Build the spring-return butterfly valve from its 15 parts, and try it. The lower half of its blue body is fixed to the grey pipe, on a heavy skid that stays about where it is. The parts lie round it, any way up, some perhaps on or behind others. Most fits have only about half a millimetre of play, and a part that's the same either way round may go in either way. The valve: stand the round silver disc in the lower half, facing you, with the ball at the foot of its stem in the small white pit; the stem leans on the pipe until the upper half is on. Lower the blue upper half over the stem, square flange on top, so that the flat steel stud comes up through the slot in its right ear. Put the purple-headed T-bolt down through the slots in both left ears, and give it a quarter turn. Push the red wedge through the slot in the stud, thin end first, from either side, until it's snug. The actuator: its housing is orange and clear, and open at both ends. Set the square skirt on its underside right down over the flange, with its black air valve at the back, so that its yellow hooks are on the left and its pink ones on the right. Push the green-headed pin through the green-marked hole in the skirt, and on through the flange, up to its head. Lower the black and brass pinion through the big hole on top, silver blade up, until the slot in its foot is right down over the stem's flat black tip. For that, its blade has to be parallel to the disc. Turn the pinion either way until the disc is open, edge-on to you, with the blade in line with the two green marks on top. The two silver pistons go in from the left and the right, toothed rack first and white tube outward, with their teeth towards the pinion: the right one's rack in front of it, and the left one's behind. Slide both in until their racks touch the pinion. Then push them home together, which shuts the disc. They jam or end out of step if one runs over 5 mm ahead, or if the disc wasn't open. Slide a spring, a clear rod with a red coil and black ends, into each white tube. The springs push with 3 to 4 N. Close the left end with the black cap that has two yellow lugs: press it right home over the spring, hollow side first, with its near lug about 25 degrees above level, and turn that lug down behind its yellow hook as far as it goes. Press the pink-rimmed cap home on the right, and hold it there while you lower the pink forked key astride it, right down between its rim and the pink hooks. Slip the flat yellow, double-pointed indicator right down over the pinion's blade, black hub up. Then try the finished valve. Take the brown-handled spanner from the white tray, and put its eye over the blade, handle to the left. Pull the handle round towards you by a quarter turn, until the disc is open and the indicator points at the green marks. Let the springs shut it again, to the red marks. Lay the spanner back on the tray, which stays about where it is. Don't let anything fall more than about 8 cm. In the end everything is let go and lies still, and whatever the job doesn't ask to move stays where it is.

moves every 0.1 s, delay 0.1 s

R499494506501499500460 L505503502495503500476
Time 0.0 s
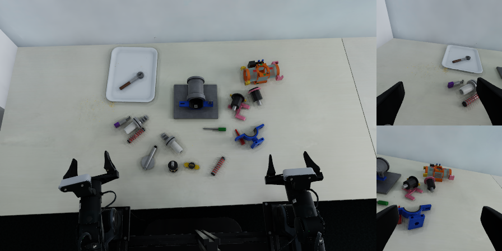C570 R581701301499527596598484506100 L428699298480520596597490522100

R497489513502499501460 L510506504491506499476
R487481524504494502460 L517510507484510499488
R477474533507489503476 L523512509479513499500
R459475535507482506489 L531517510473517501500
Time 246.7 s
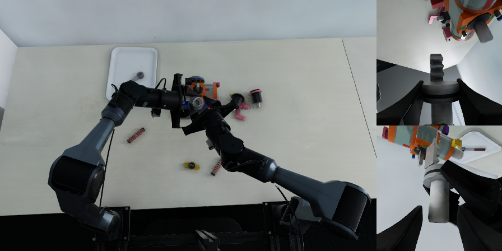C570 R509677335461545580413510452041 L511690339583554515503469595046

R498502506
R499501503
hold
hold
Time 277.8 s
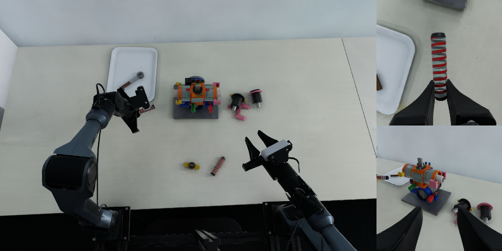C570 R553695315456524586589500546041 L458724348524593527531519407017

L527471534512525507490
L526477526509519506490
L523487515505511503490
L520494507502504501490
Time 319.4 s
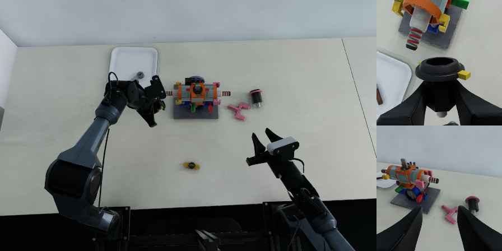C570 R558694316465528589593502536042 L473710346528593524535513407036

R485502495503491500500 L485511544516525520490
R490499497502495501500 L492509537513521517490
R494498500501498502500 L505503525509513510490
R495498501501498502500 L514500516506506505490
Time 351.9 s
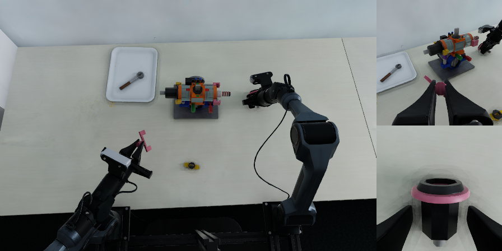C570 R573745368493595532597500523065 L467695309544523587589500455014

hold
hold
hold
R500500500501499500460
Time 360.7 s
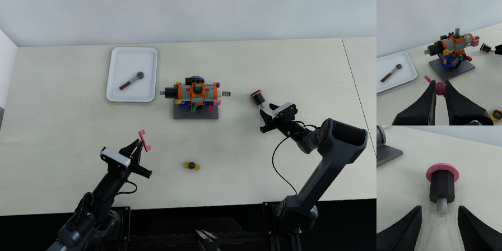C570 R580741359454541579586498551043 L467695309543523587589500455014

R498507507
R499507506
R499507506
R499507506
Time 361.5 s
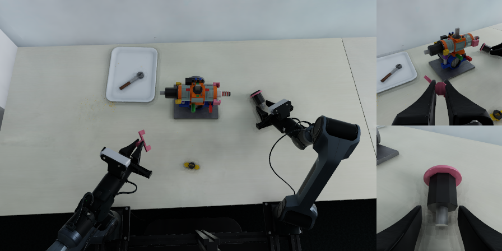C570 R578743363454541579586498551043 L467695309543523587589500455014

R502504500
R502504499
R502503499
hold
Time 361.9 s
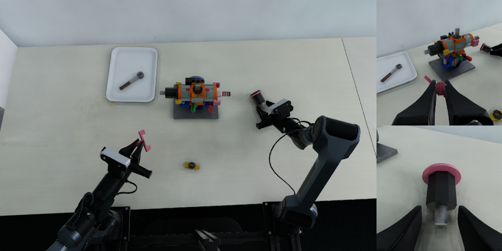C570 R578744363455542579586499550043 L467695309543523587589500455014

hold
hold
hold
hold
R500499500500500500460
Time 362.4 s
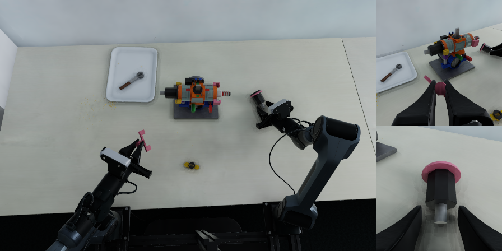C570 R578744363455543578587499550043 L467695309543523587589500455014

R500500500500500500460
R500500500500500500473
R500499500500500500488
R500500500500500500488
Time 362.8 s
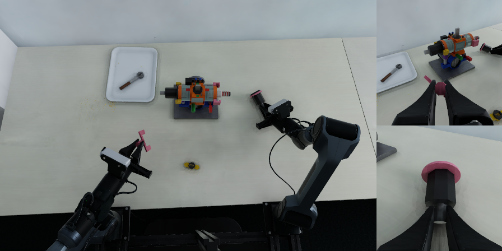C570 R578744362455543578587499550013 L467695309543523587589500455014

R500500500500500500488
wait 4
R501490500 L507494504499502500490
R502480500 L514487507498504500490
R497470501504496496490 L526475515497506500490
R493463501508490493490 L534466520496508500490
R485464501514482487490 L545461526495510501490
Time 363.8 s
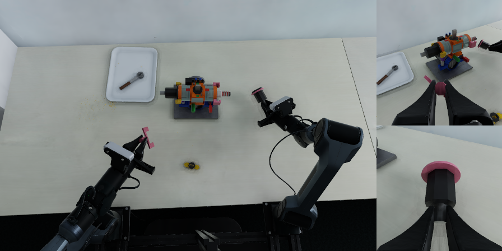C570 R579738363455542579586497551013 L471692313546527584588499452014

R480467502518477482490 L551459530494511502490
R478468503522474479490 L556461534493512503490
R477467502524472478490 L558464535492512504490
R476467499525471478490 L560470537491513505490
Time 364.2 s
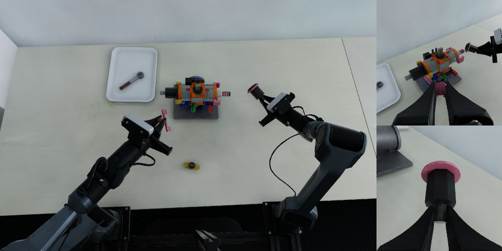C570 R574730364445538574570472566013 L487680325553536577582498444014

R476468497526471478490 L562476538491513506490
R477470495526471478490 L563481539491511506490
R478472493525471478490 L562488540491510508490
R480475492523473480490 L560499540491508510490
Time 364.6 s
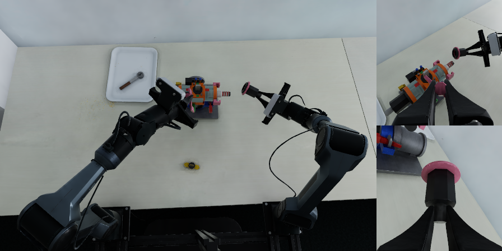C570 R568722364432535565537440571013 L507674340559548564575496434014

R482478491522475481490 L559507541490507511490
R482482492518480485490 L552515536491504511490
R481484492515483489490 L545521531492503511490
R479488494510489494490 L533523521494501509490
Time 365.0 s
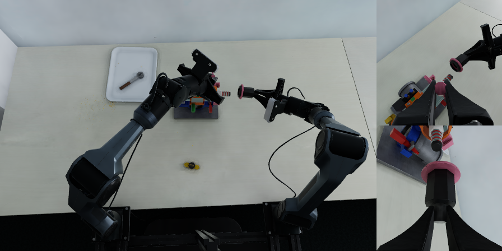C570 R564716362424536555507421561013 L525678356556563554571497430014

R478491496506493498490 L524523515495501507490
R483493497503496499490 L513518507497501504490
R490494498 L506513502
R496495499 L503503499
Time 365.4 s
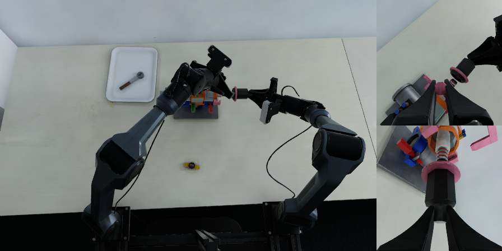C570 R558715361421536550499418557013 L531689362550571549571499430014

R498496500 L503496498
R499496500 L503493499502500498490
R499497500 L503493499502500498490
R499498499 L503493499
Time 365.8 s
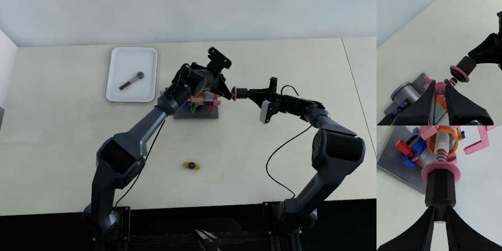C570 R558714361421536550498417556013 L531690362550572549571499430014

L503493498
L503493498
L502494498
L501493498
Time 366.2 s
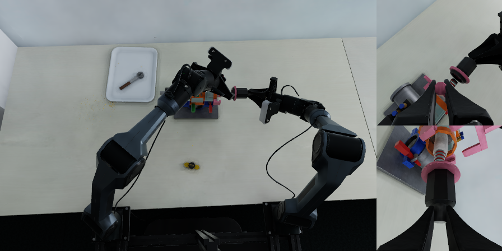C570 R558714361421536551498417556013 L532690362550571549571499430014

L501495499
L500497499
hold
hold
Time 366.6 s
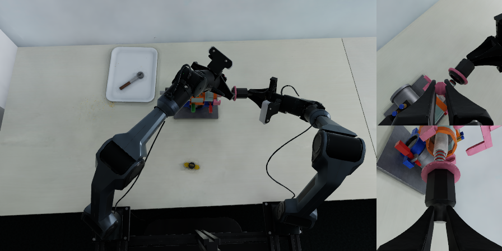C570 R558714361421536550499417556013 L532689362551570550571499429014

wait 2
R498500500
R496501500500500501490
R494501501
R494501501
R493501501501500501490
R493502501
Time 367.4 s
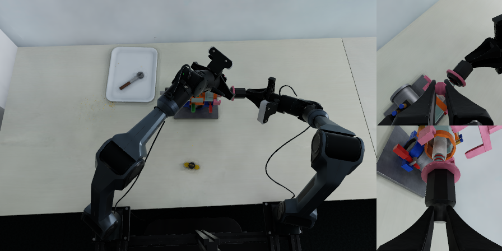C570 R556713361421534550500417556013 L532689362551570550571499429014

R492502501
R495502501
R495502501
R494502501
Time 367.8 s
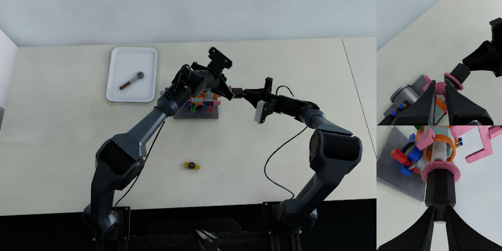C570 R553713361420533550501417556013 L532689362551570550571499429014

R493502501
R495501501
R495501501
R494500501
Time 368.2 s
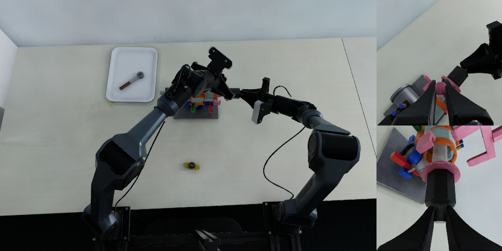C570 R551714361420534550501417556014 L532689362551570550571499429014

R492501500
R494500500
R495500501
R494500501
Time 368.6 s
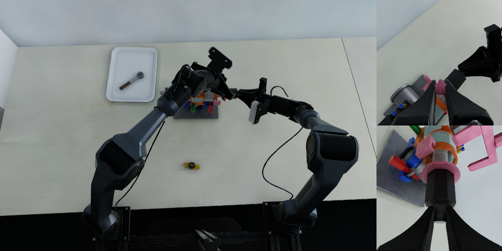C570 R549714361420534550501417556014 L532689362551570550571499429014

R496501501
R495500501
R494500501
R495500501
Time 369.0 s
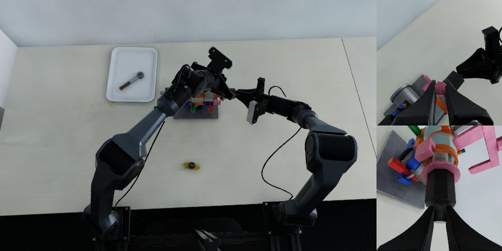C570 R547714361421534550500417556014 L532689362551570550571499429014

R495500501
R495500501
R494500501
R494500501
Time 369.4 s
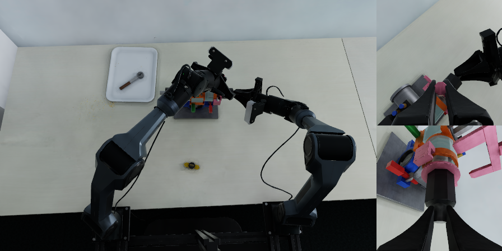C570 R545714361421534550500417556014 L532689362551570550571499429014

R494500499
R493500498501498500490
R492500497
R490500496501496500490
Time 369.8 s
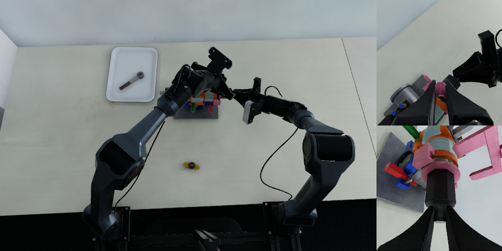C570 R544714361421534551501417556014 L532689362551570550571499429014

R488500494500496501490
R486499493500495501490
R484500492500494501490
R483500492500494501490
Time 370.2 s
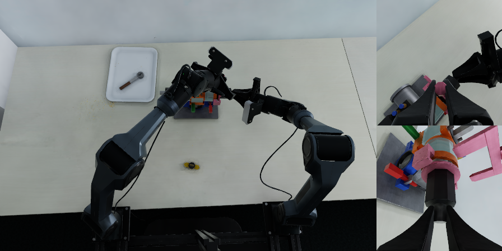C570 R543714361421534551501417556014 L532689362551570550571499429014

R483500491500494502490
R482500491500494502490
R481500490500493502490
R479500488500492502490
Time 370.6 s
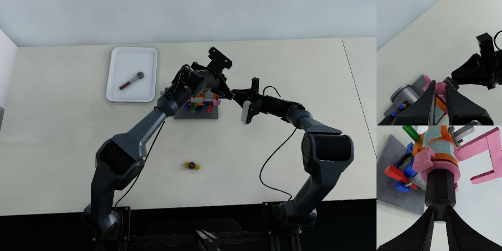C570 R542714361421534551501417556014 L532689362551570550571499429014

R480499488500492502490
R480499489500492502490
R481499489500492502490
R481499489501492502490
R481499489501492502490
R481499489500492502490
R481499488500492502490
R481499488500492502490
R479498488500492503490
R477496487501492503490
R476495486501491503490
R474494485501491504490
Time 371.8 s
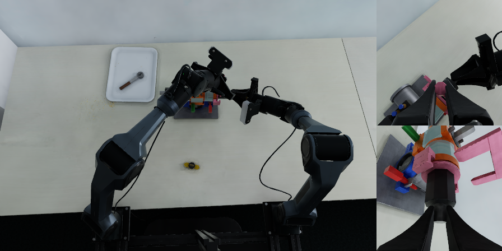C570 R542714361421534551501417556014 L532689362551570550571499429014

R475494485501490503490
R475494485501490503490
R475494485501490504490
R475494485501490504490
R475494485501490503490
R475494485501490503490
R475494485501490504490
R475494485501490504490
R475494485501490504490 L501503499
R475494485501490504490 L501506498
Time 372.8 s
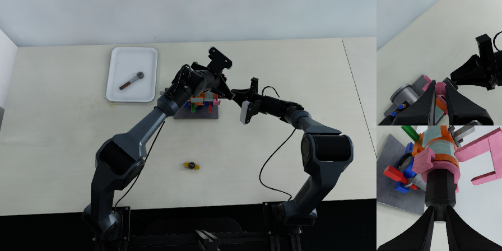C570 R542714361421534551501417556014 L532689362551570550571499429014

R475494485501490504490 L501506498500501500490
R475494485501490504490 L502507497
R475494485501490504490 L502507497
R475494485501490504490 L502505497
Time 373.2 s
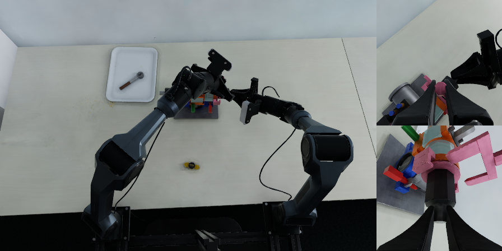C570 R542714361421534551501417556014 L532691361551570550571499430014

R475494485501490504490 L501505498
R475494485501490504490 L500504500
R475494485501490504490 L500504500
R475494485501490504490 L499505501
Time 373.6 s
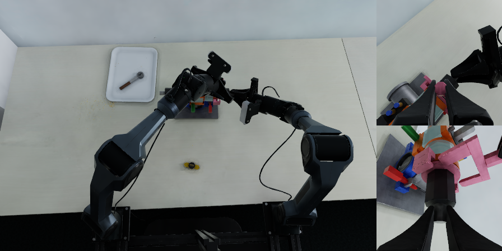C570 R542714361421534551501417556014 L532693361551570550571499429014

R475494485501490504490 L500503501
R475494485501490504490
R475494485501490504490
R475494485501490504490
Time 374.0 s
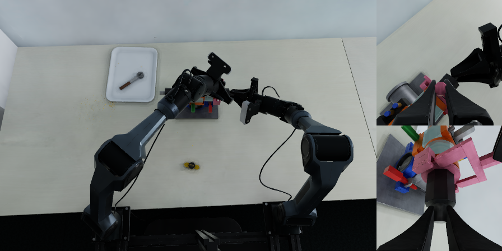C570 R542714361421534551501417556014 L532694361551570550570499429014

R475494485501490504490
R475494485501490504490
R475494485501490504490
R475494485501490504490
R475494485501490504490
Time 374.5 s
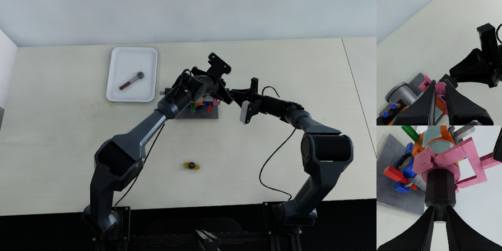C570 R542714361421534551501417556014 L532694361552570549570499429014

R475494485501490504490 L498500501
R475495485501490504490 L497501502500499501490
R475495485501490504490 L497501502
R475494485501490504490 L497501502
R475494485501490504490 L498501501
R475494485501490504490 L498502501
R475494485501490504490 L498503500
R475495485501490504490 L499504500
R475494485501490504490 L499505500
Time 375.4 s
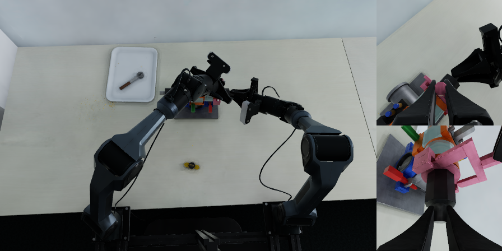C570 R542714361421534551501417556014 L532694361551570549570499429014

R475494485501490504490 L499506500
R475494485501490504490 L499505500
R475494485501490504490 L499504500
R475494485501490504490 L499502500
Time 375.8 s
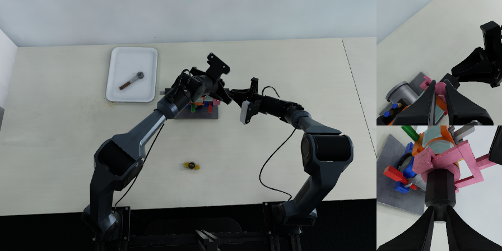C570 R542714361421534551501417556014 L532695361551570550570499429014

R475494485501490504490 L499503500
R475494485501490504490 L499502500
R475494485501490504490 L499503500
R475494485501490504490 L499502500
R475494485501490504490 L499502500
R475494485501490504490
R475494485501490504490
R475494485501490504490
R475494485501490504490
R475494485501490504490
R475494485501490504490 L499504499
R475495485501490504490 L499507498498500501490
R475494485501490504490 L499507498
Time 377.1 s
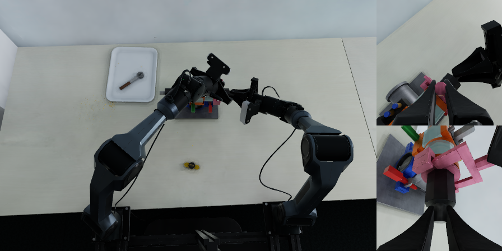C570 R542714361421534551501417556014 L532696361551570550571499429014

R475494485501490504490 L499508498
R475495485501490504490 L499511497497501502490
R475494485501490504490 L499511497497501502490
R475494485501490504490 L499513496497501502490
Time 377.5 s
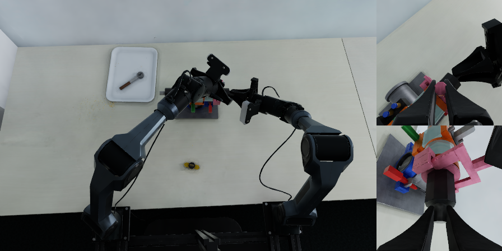C570 R542714361421534551501417556014 L532696361551570550571499429014

R475495485501490504490 L498516496497501503490
R475494485501490504490 L498516496496501503490
R475494485501490504490 L498518496496500503490
R475494485501490504490 L498520496496500503490
R475494485501490504490 L498522496496500503490
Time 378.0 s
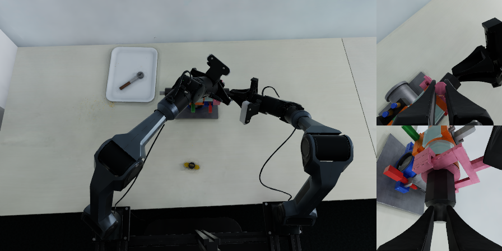C570 R542714361421534551501417556014 L532697361551570550571499429014

R475494485501490504490 L498523496496501503490
R475494485501490504490 L498520497496501503490
R475494485501490504490 L498518497496501503490
R475494485500490504490 L498516497497500503490
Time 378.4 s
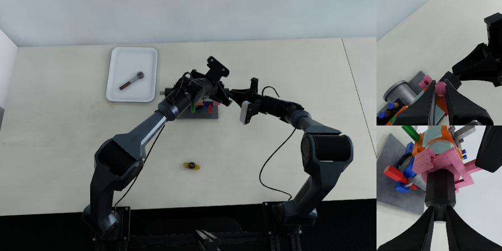C570 R542714361421534551500417556014 L532699361551570550571499429014

R475494485500490504490 L498516497496500503490
R475494485501490504490 L498516497496500502490
R475494485501490504490 L498516497496501503490
R475494485501490504490 L498515497496501502490
R475494485501490504490 L498514497497500502490
R475494485500490504490 L498514497497500502490
R475494485500490504490 L500500500500500500490
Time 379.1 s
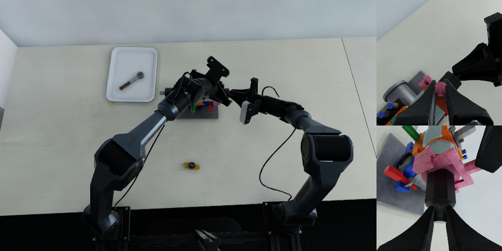C570 R542714361421534551500417556013 L532699361551570550570499429014

R475494485500490504490
R475494485500490504490
R475494485500490504490
R475494485500490504490
